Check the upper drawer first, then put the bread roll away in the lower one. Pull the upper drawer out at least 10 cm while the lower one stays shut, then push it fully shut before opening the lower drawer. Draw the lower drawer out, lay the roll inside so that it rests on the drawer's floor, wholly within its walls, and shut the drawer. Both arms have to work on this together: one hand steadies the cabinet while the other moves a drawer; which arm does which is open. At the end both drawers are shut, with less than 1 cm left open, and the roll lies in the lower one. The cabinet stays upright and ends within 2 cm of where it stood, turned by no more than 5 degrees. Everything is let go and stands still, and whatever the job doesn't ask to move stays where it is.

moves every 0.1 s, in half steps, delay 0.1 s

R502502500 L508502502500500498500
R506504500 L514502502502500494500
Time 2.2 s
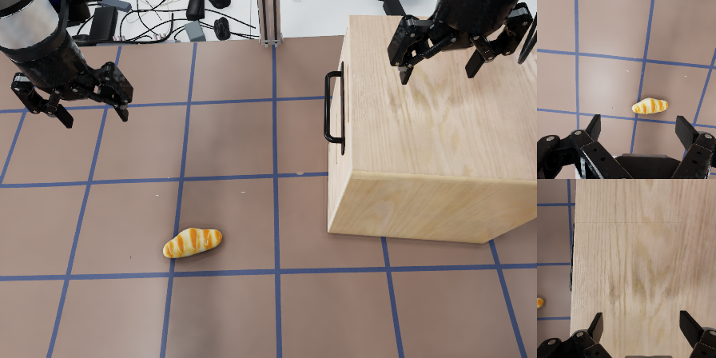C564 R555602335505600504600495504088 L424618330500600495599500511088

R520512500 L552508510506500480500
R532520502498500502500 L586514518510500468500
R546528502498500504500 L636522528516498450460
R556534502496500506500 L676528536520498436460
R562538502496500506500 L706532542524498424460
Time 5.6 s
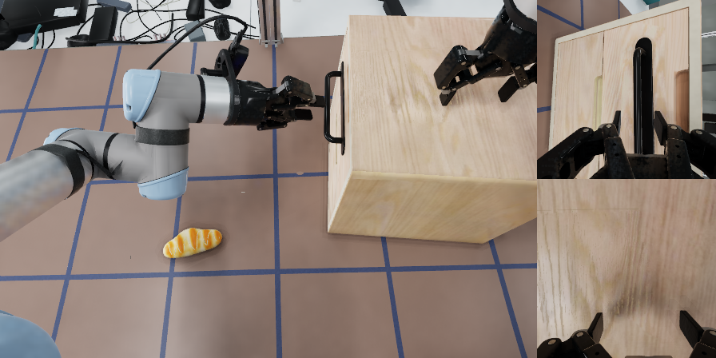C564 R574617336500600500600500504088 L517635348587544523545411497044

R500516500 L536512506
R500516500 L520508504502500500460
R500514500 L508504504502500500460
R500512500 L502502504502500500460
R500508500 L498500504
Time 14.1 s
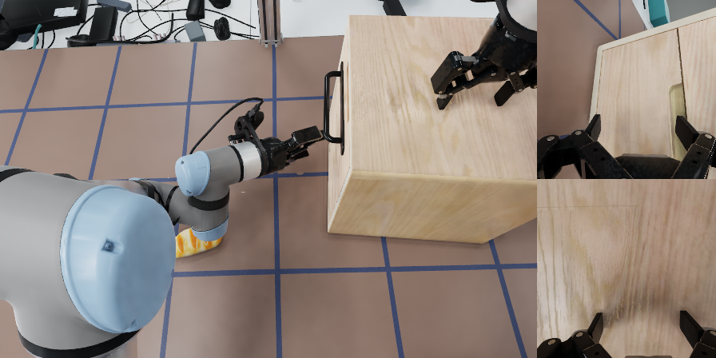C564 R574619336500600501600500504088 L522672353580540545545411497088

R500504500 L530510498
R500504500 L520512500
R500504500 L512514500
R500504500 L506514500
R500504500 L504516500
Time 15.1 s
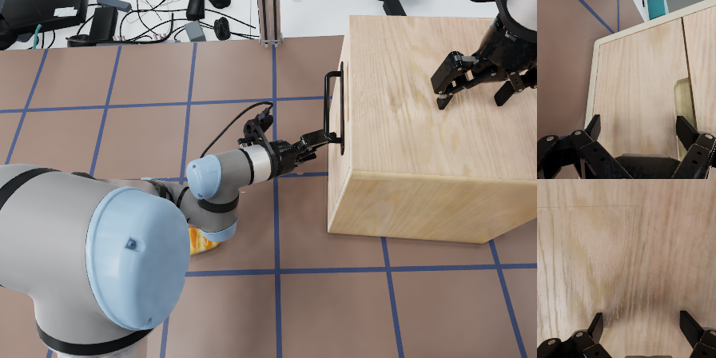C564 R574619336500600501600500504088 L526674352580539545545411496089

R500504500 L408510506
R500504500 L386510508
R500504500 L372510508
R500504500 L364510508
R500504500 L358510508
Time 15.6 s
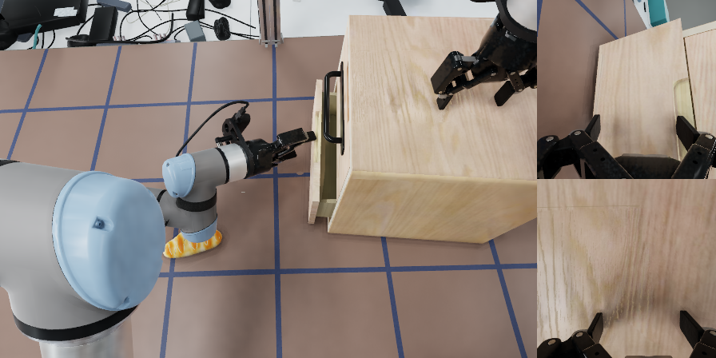C564 R574619336500600501600500504088 L512674354581539545545411496089

R500504500 L356510508
R500504500 L356510508
R500504500 L356510506
R500504500 L358510506
R500504500 L364510506
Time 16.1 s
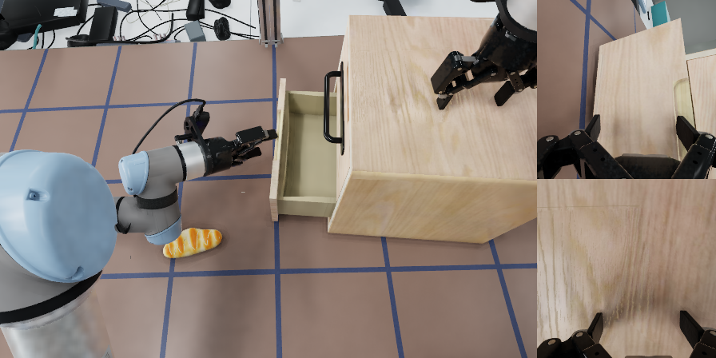C564 R574619336500600501600500504088 L491674355580539545545411496089

R500504500 L370510506
R500504500 L394510504
R500504500 L416510502
R500502500 L446504498
R500500500 L468496498
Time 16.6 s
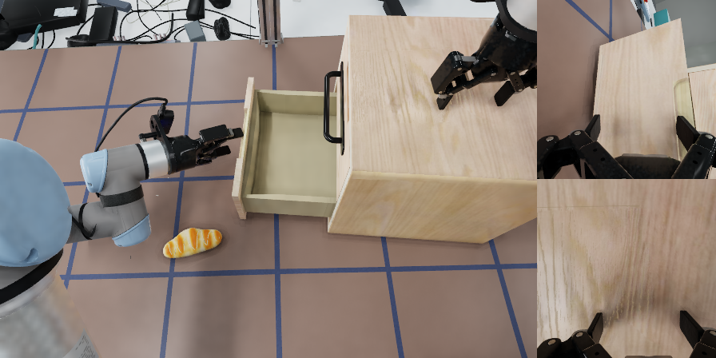C564 R574619336500600501600500504088 L473674357580539545545411496089

L484496496
L500500500500500500500
hold
hold
hold
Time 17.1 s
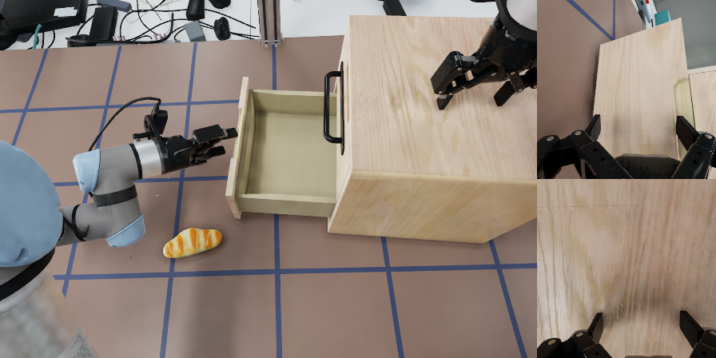C564 R574619336500600500600500504088 L471674356580539545545411496088

hold
hold
hold
hold
hold
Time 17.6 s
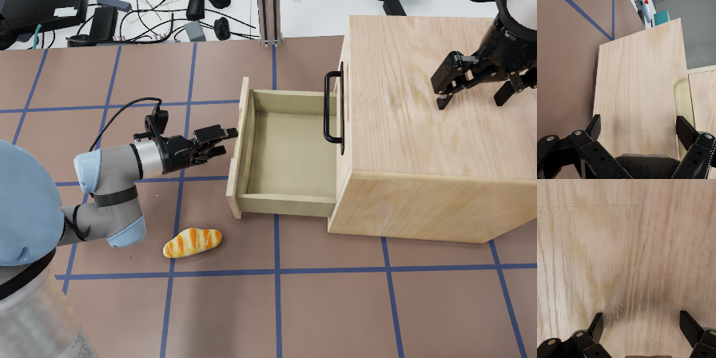C564 R574619336500600500600500504088 L471674357580539545545411496088

hold
L492496500
L488492500
L470480496494496502500
L454470490492490502500
L446468468478476506500
L444470448466462510500
L446480424450444516500
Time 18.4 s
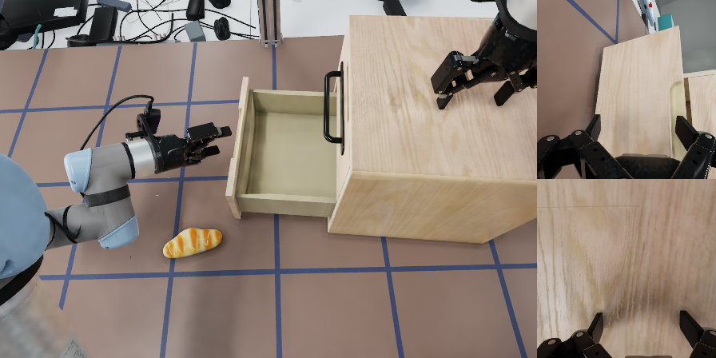C564 R574619336500600500600500504088 L467672355578542547546411502088

L450488406440432518500
L454496392432424522500
L456500384428420522500
L456502378426416522500
L454502374426416524500
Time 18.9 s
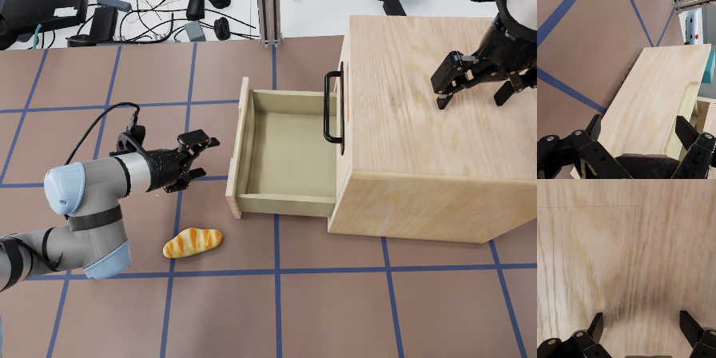C564 R574619336500600500600500504088 L460670342556564553546423545088

L454502372424414524500
L454502372424416524500
L456512370424416524500
L456520372426416524500
L458540372426416526500
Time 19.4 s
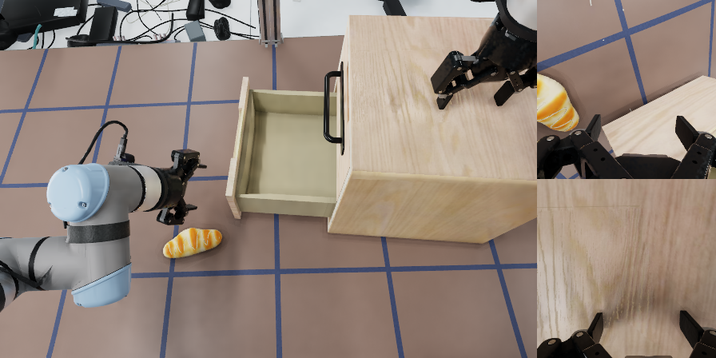C564 R574619336500600500600500504088 L454672324525589539524455586088

L458558374426418526500
L462570386434426524500
L468576400442436520500
L476568426458452514500
L484554448470468510500
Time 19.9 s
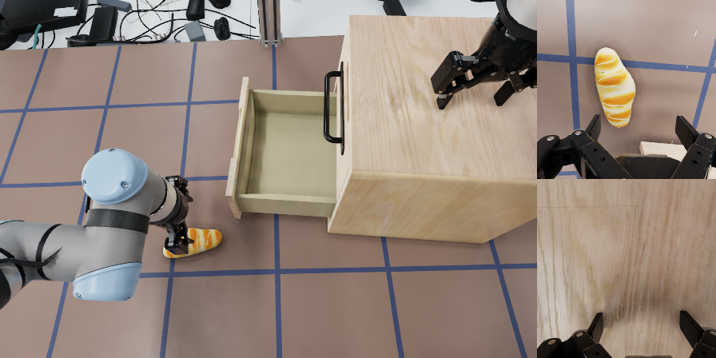C564 R574619336500600500600500504088 L448680306504599510489491599088

L490536470482480506500
L494522482490490504500
L496512492496494502500
L498506496
hold
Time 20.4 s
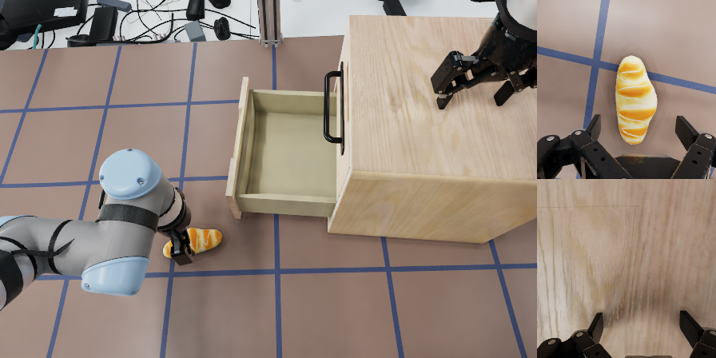C564 R574619336500600500600500504088 L446686301500600500478500598088

hold
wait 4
L500504500
L498510500
L496532500500496500500
L494554500500494500500
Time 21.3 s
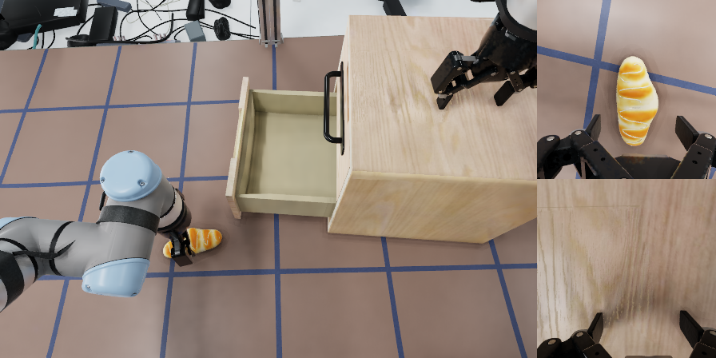C564 R574619336500600500600500504088 L446687301500600500477500597088

L492568500500492500500
L490574500500490500500
L492558500500492500500
L494542500500494500500
L496526500500496500460
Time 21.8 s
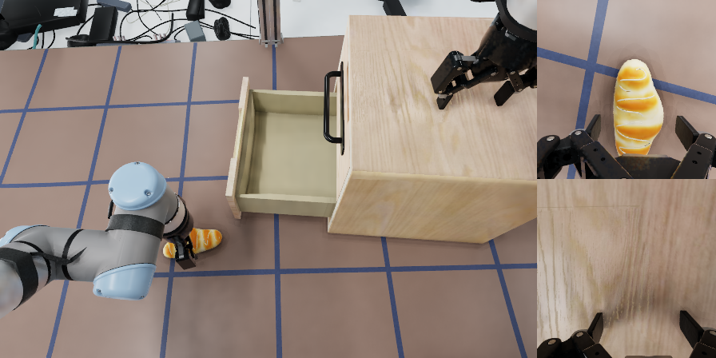C564 R574619336500600500600500504088 L445696301500600500474500596088

L498514500500498500460
L498508500500498500460
hold
L500502500500500500460
L500502500498500500460
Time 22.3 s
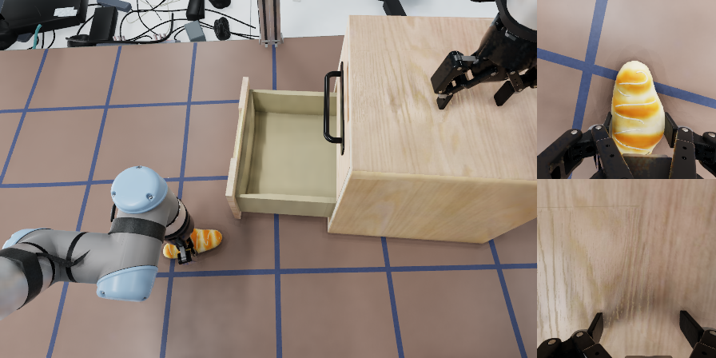C564 R574619336500600500600500504088 L445698301500600500472500596057

L500500500498500500460
L500500500498500500460
L500500502500500500460
L500498502
hold
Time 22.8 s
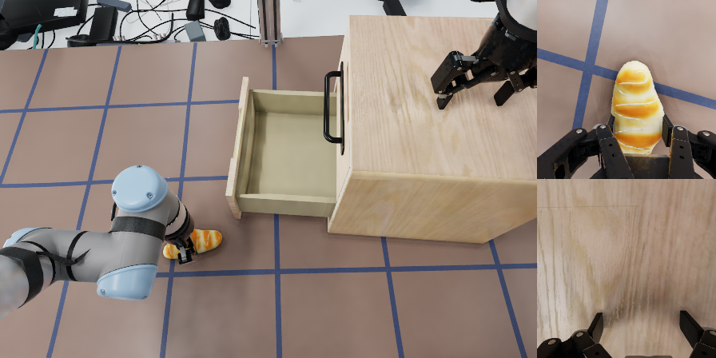C564 R574619336500600500600500504088 L445698301500600499472500596053

L500484502
L500470502
L500414500
L500364500
L500314500
L500280498
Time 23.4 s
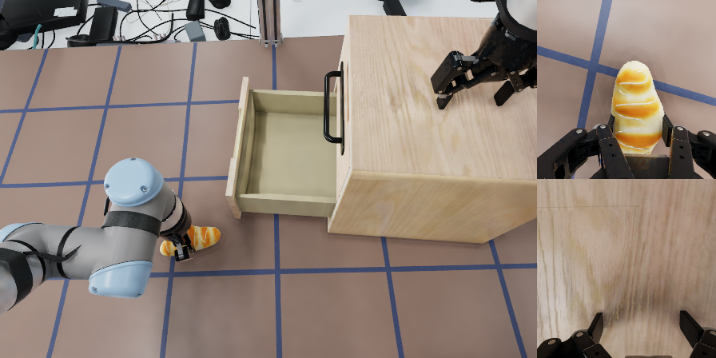C564 R574619336500600500600500504088 L445690301500600500472500596053

L506266502500504500490
L510260506500508500490
L532302526500526500490
L554346548500544500490
L584400578500568500490
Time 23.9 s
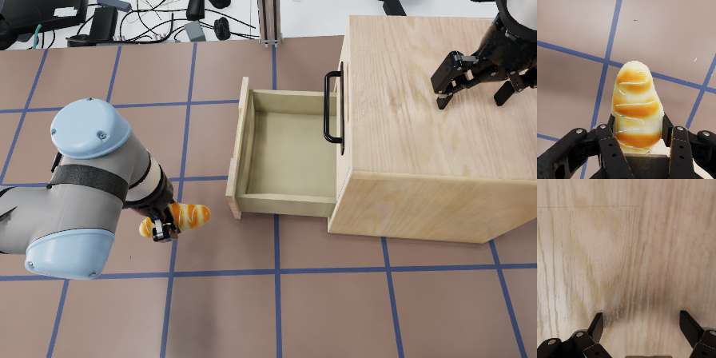C564 R574619336500600500600500504088 L446657303500600500476500597053

L610442602500586500490
L628470620500600500490
L640488632500608500490
L646496638500612500490
L648500640500616500490
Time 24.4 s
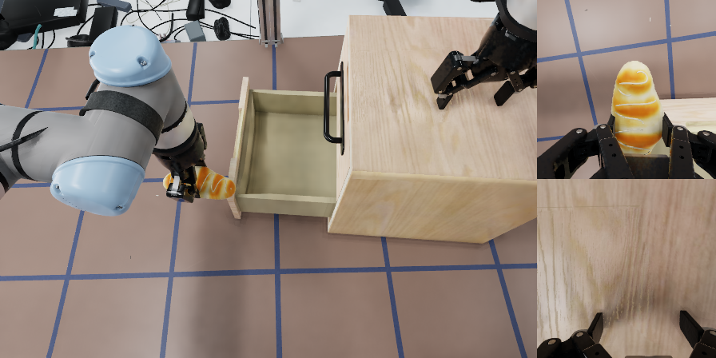C564 R574619336500600500600500504088 L462647319500600500520500598053

L648502640500616500490
L648502640500616500490
L640508632500610500490
L632512622500602500490
L610544594500580500490
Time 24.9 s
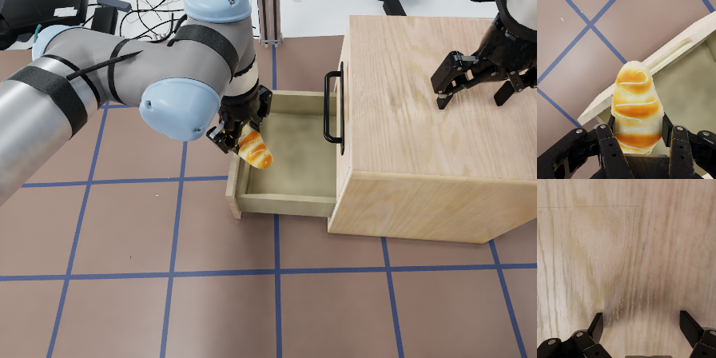C564 R574619336500600500600500504088 L483647340500600500572500570053

L590574570500560500490
L568612542500538500490
L552640524500522500490
L540656510500510500490
L534666502
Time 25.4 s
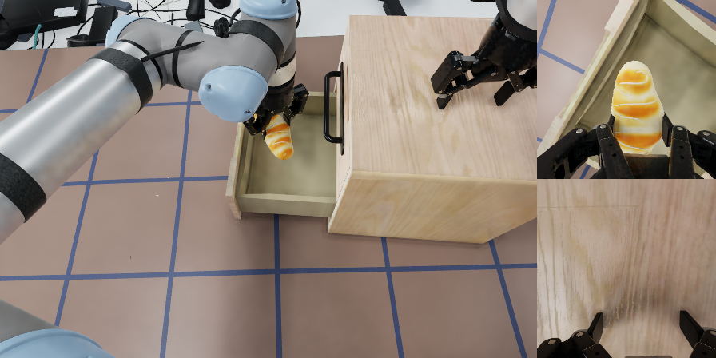C564 R574619336500600500600500504088 L496659350500600500589500546053

L526648498
L520630496
L512598496
L508572496
L504546496
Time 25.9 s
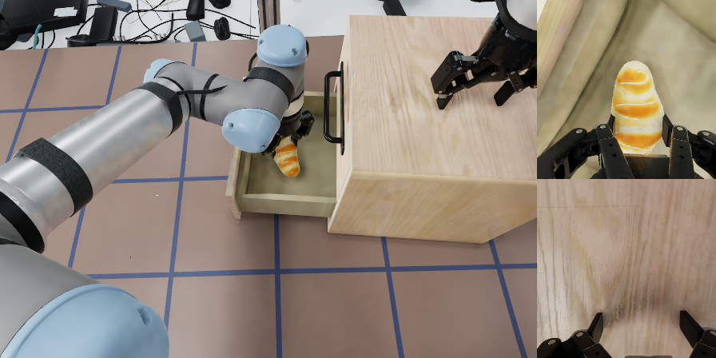C564 R574619336500600500600500504088 L500680351500600500589500545053

L502528496
L502516496500500500520
L502510498500500500520
L502506498500500500520
L502504498500500500520
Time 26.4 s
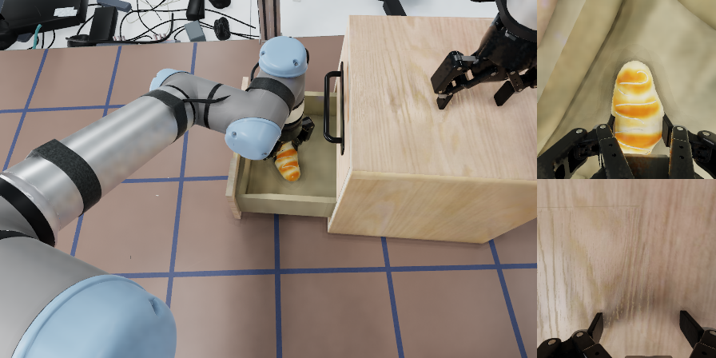C564 R574619336500600500600500504088 L500684350500600500589500545054

L500502498500500500518
hold
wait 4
R500502500 L498486502
R500506500 L498472502
R500506500 L492424502
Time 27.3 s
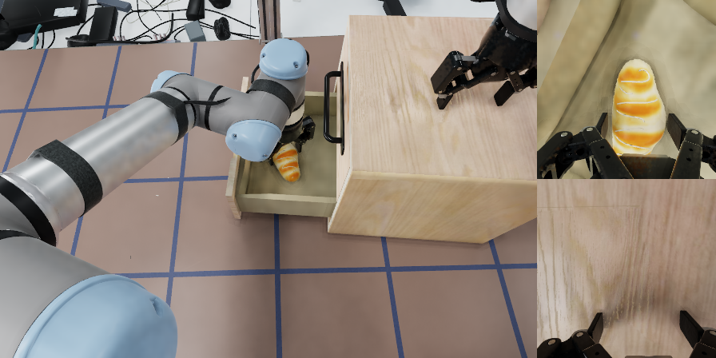C564 R574619336500600500600500504088 L500684350499600500589500545073

R500506500 L486380504
R500506500 L474338504500504494500
R500506500 L462310504502508488500
R500504500 L430322506506522464500
R500504500 L400340508512534442500
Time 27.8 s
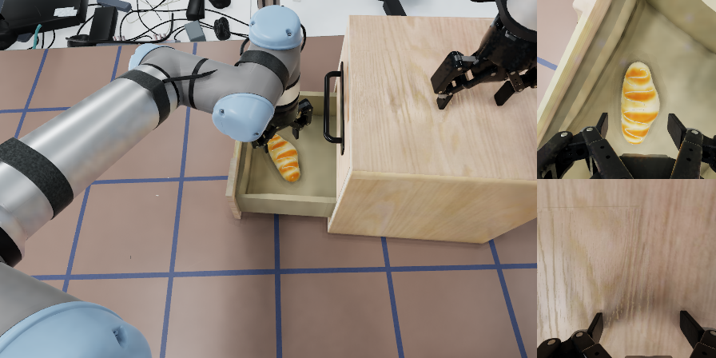C564 R574619336500600501600500504089 L497667350502600500590498543073

R500504500 L368386510516548418500
R500504500 L346426512520558402500
R500506500 L338460512524562392500
R500506500 L334482512526564388500
R500506500 L360538512524554404500
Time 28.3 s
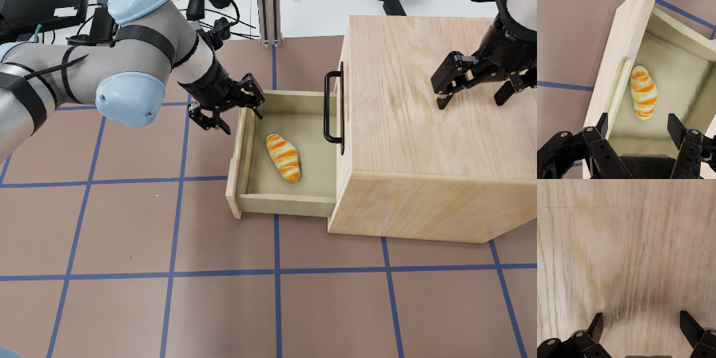C564 R574619336500600501600500504089 L478652352542591500589459519073

R500504500 L384590510520542420500
R500504500 L420634508516526446500
R500504500 L450666506510514466500
R500504500 L484638502506508482500
R500506500 L508604500504504490500
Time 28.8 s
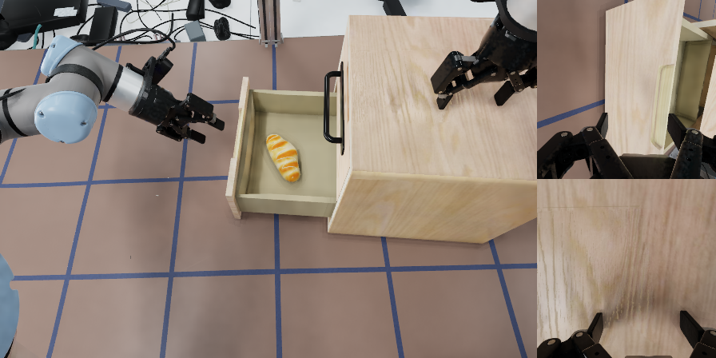C564 R574619336500600501600500504089 L462665353572569495569428497073

R500506500 L542564496
R500506500 L570536494
R500504500 L602518492
R500504500 L626508490
R500504500 L642504490
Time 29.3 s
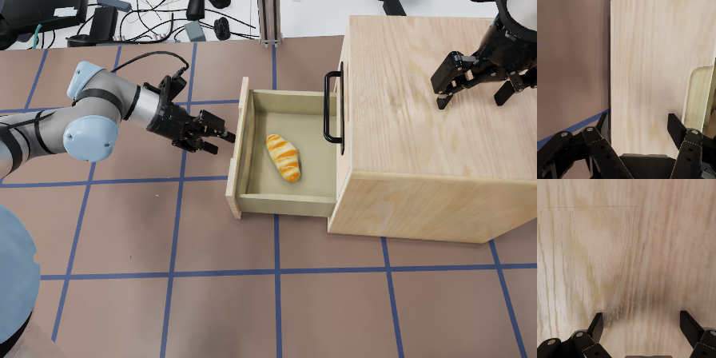C564 R574619336500600501600500504089 L469675352574567495567426495073

R500504500 L652502488
R500506500 L656502488
R500506500 L658502488
R500506500 L658500488
R500504500 L658500488
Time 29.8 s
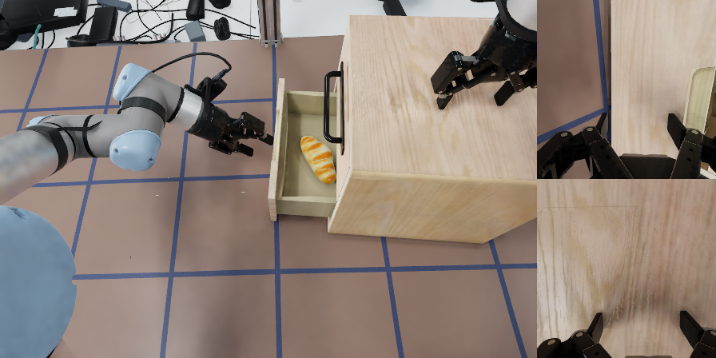C564 R574619336500600501600500504089 L491675351574567495567426495073

R500504500 L652500488
R500504500 L646500490
R500504500 L624500492
R500506500 L604500494
R500506500 L578500496
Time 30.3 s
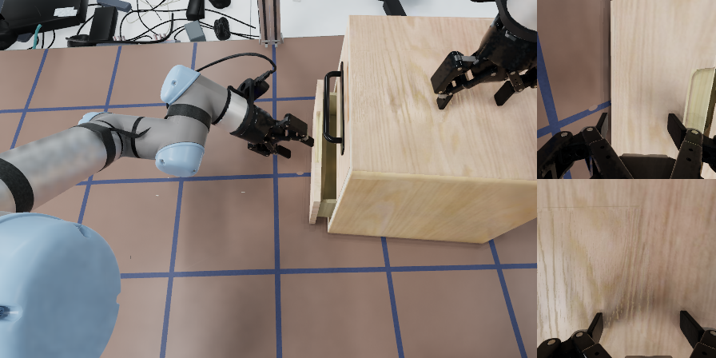C564 R574619336500600501600500504089 L513675349574567495567426496073

R500506500 L558500496
R500504500 L540500498
R500504500 L528500498
R500504500 L518500500
R500504500 L510500500
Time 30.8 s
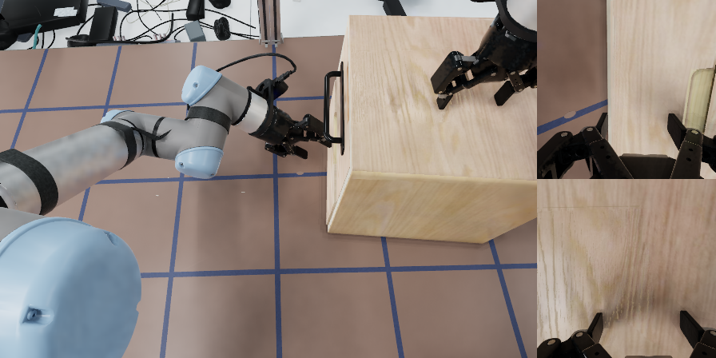C564 R574619336500600501600500504089 L521675349574567495567426496073

R500504500 L496496502
L482492502
R500486500 L454482504
R500468500 L430472506
R500442500 L426468506
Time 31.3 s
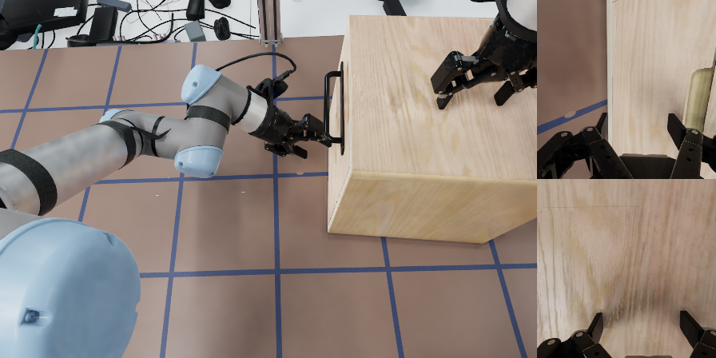C564 R574619336500600501600500504088 L520674349574567495567426496073

R500418500 L428470506
R500424500 L448478504
R500438500 L466484502
R500458500 L480490502
R500476500 L490494502
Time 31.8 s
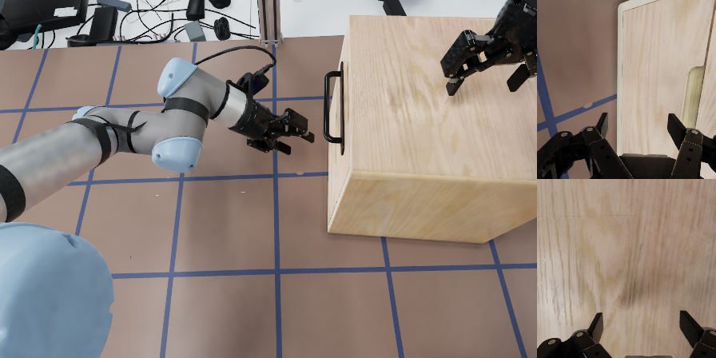C564 R574610336500600500600500504088 L511671349574567495567426496073

R500486500 L496496502
R500492500
R500496500
hold
hold
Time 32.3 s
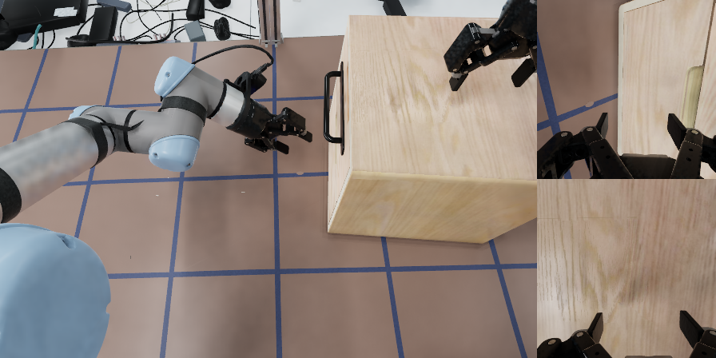C564 R574608336500600500600500504088 L510670349574567495567426496073

hold
hold
hold
hold
hold
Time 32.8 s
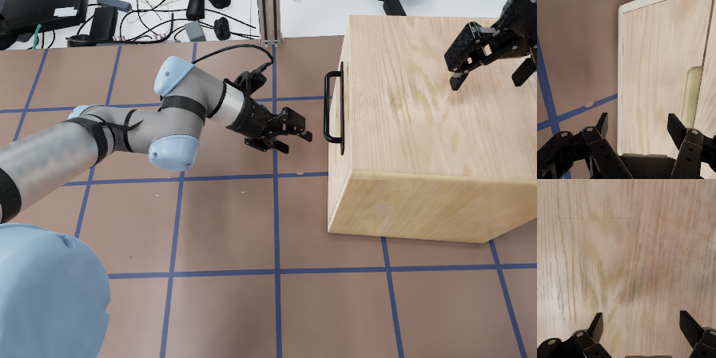C564 R574608336500600500600500504088 L510670350574567495567426495073

hold
hold
hold
hold
hold
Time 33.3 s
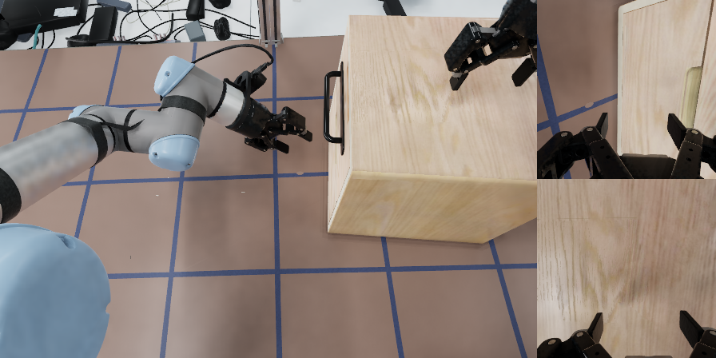C564 R574608336500600500600500504088 L510670350574567495567426495073

done
